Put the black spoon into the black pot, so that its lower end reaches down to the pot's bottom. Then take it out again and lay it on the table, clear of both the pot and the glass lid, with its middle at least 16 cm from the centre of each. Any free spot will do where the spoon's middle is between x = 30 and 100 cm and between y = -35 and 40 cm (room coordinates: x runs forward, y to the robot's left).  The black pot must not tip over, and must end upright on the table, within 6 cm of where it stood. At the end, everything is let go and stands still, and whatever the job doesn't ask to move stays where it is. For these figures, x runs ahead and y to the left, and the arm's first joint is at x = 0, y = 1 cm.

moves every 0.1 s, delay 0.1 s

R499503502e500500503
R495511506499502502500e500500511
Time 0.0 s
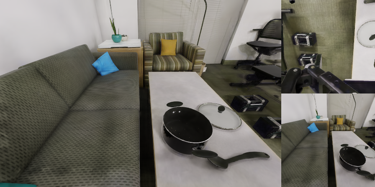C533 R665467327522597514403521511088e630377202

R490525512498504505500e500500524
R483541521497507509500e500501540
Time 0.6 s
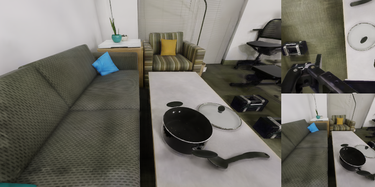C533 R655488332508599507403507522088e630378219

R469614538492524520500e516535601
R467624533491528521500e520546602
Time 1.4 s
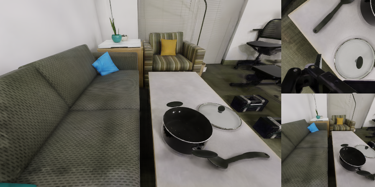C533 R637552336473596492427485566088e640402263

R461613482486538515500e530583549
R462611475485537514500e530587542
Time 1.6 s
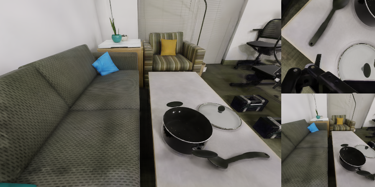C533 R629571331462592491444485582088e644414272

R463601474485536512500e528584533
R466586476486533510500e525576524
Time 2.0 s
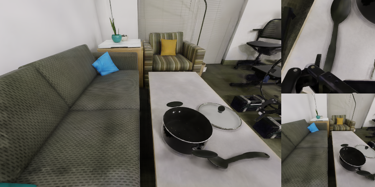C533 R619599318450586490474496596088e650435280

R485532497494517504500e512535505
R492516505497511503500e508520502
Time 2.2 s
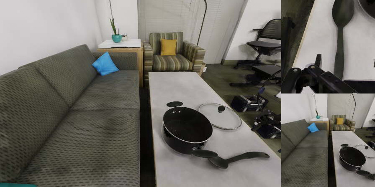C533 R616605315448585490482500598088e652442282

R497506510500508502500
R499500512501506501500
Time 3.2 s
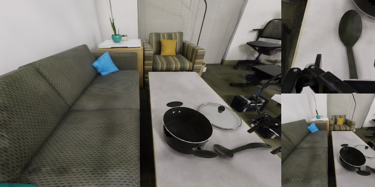C533 R615607317446584494488500599088e654444282

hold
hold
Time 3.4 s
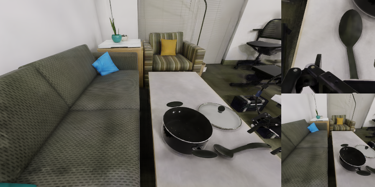C533 R615607317446584494488500599088e654445282

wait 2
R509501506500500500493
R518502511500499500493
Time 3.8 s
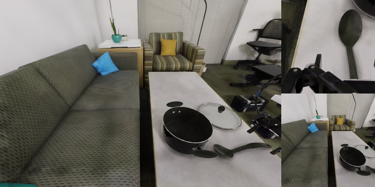C533 R615607318446584494489500599087e654445282

R529508517499499500487
R536514519499498501493
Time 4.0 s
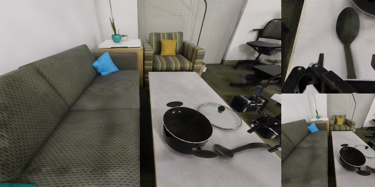C533 R618607320447584495489499599080e654445282

R530514514498497501494
R527523513498497501493
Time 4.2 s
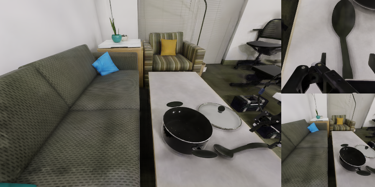C533 R624609324447584495489499599074e655447282

R524530512498496501493
R518527509498496501494
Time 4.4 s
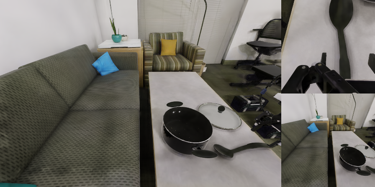C533 R627612326446584495489499599066e656451282

R515533507498497501493
R511538505498497500493
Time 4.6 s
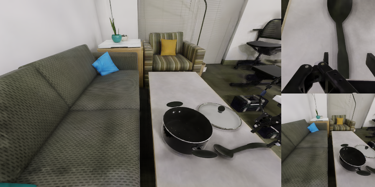C533 R630616327446584495489498599066e656455282

R507538503498497500490
R503537500498497500500
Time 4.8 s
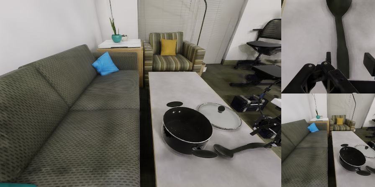C533 R631621328446584495489498599059e656460282

R501529499497497500492
R500521498497497500500
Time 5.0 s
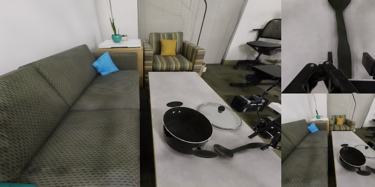C533 R631626328446584496489498599055e656465282

R501512499498497500494
R501506499498496500500
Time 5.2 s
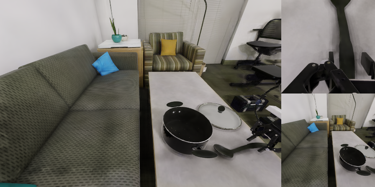C533 R631628328446584495490499599051e656468281

R502502499498496500500
R502500498498496500500
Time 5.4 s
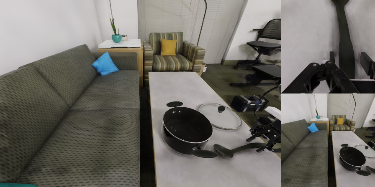C533 R631629328446584496490498599049e656469281

R501500497498496500495
R501501496497496500495
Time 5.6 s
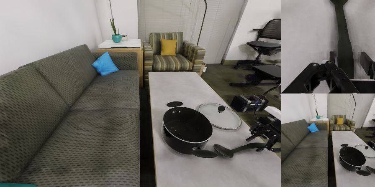C533 R631629328445584495489498599048e655469281

R501501497498497499494
R501502498
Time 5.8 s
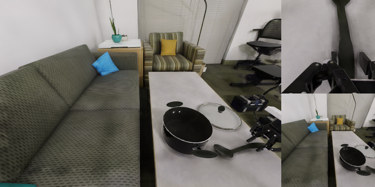C533 R631629328446584493487500599043e655469282

R500501499499499499460
R500501499499500500460
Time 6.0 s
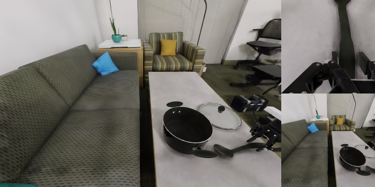C533 R631629328446584492486500599039e654469282

R501500499500500500460
R501500500500500500470
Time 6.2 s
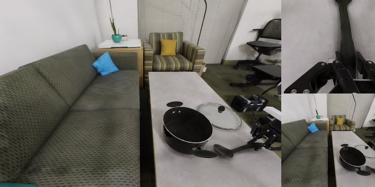C533 R631629327446584492486501599026e654469282

R504490498500500500473
R508480496500500500473
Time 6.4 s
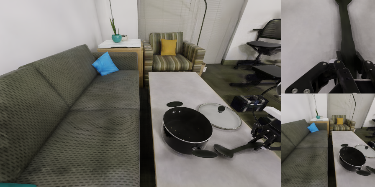C533 R631629327446584492486501599026e654469282

R511460494500500500473
R512441491
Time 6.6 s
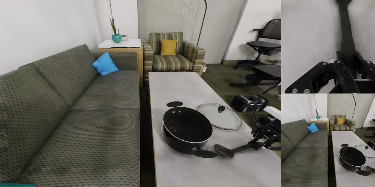C533 R633628328447584492486501599026e654467282

R502423494
R493411496
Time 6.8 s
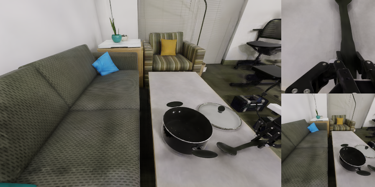C533 R635621329447585492486500599026e655461282

R489427494
R474432500500501499490
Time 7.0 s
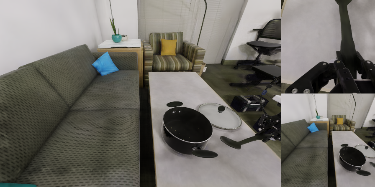C533 R634611331447585492486500599026e655452282

R463438506500501496490
R452439512501501488490
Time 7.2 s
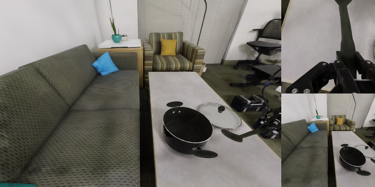C533 R631603332447585492486500599026e653445282

R447438517502501480490
R444439518504501474490
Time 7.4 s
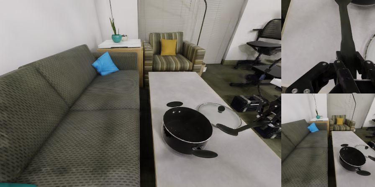C533 R624596337453588493486500599026e645438282

R444441516504500471490
R452449512504500473490
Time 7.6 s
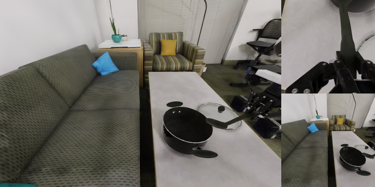C533 R614589342465593495486501599026e632431282

R462457509504500476490
R472466506504501479490
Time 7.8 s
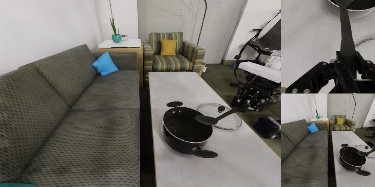C533 R604582345477597496485501599026e618426279

R488476502503501485490
R493481501503501487490
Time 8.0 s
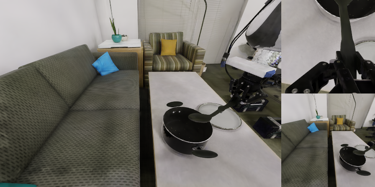C533 R599579347486599497485501599026e609424277

R495484501502501490490
R494485502502501491490
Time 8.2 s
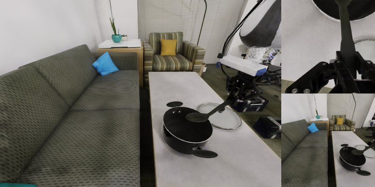C533 R598578348492600498486501599026e603424275

R491486502502501493490
R489487502501501494490
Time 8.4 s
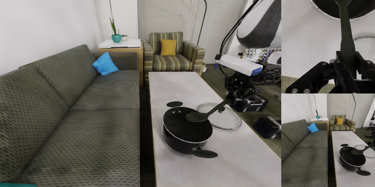C533 R596576349497600499486500599026e600423273

R492489500500500496490
R494492500
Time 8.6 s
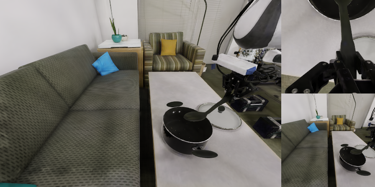C533 R594575349499600500486500599026e597423272

R496494501500500499490
R496495502
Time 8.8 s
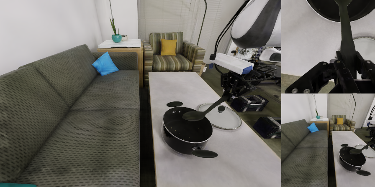C533 R593574350500600500486500599026e596423272

R495496502500501499490
R494497502
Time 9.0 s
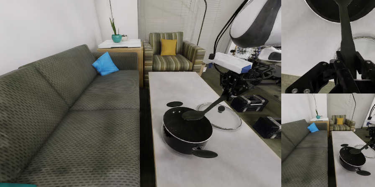C533 R592574350501600500486500599026e595423271

R496499501
hold
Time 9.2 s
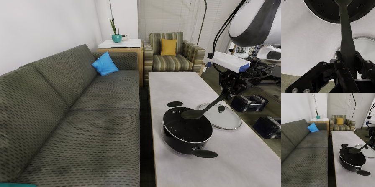C533 R591573351501600500487500599026e594423271

hold
R502501499
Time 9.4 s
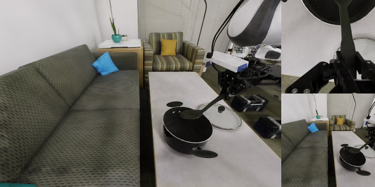C533 R591573351501600500487500599026e594423271

R502500499
hold
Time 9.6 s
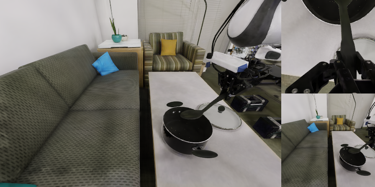C533 R591574351501600500487500599026e594424271

hold
hold
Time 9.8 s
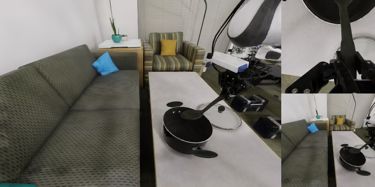C533 R591574351501600500487500599026e594424271

hold
R497505499500499496490
R495510499501499493490
R489515499502500486490
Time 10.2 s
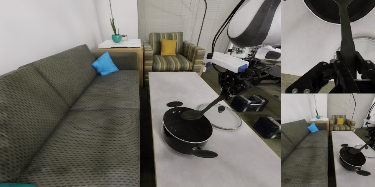C533 R591574351503600500487500599026e593424271

R483518498503500482490
R478520499504500478490
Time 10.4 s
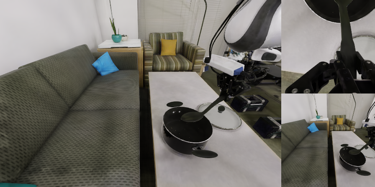C533 R590576350511599500487501599026e587427268

R475522500504500477490
R475524502505500477490
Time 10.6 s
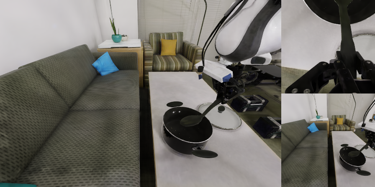C533 R585578348523597501487502599026e578432264

R478526504505499479490
R486522507504499483490
